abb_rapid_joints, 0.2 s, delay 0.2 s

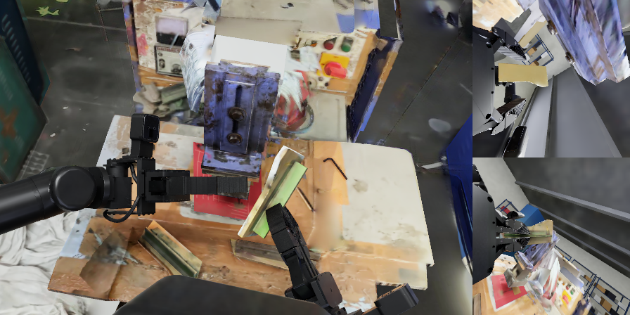R joints -9 -59 70 -139 -63 -46 -16, 358 -46 268, 81 53 25, 50 -42 -76, 6. L joints -57 54 -78 -97 112 18 -65, 389 24 281, -10 -89 44, -57 41 71, 97. Camera 3 1 855, 61 4 -79, 15 -99 6
T_ROB_R: MoveAbsJ [-9.0,-59.0,69.9,-138.8,-63.5,-46.4,-15.6], vmax, fine, tool0;
T_ROB_R: g_MoveTo 6.2;
T_ROB_L: MoveAbsJ [-57.5,54.2,-77.6,-96.6,111.6,18.0,-64.8], vmax, fine, tool0;
T_ROB_L: g_MoveTo 97.2;

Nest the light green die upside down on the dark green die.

T_ROB_R: MoveAbsJ [-8.8,-56.2,70.3,-137.4,-62.0,-47.6,-13.5], vmax, fine, tool0;
T_ROB_R: g_MoveTo 0.0;
T_ROB_L: g_MoveTo 98.2;
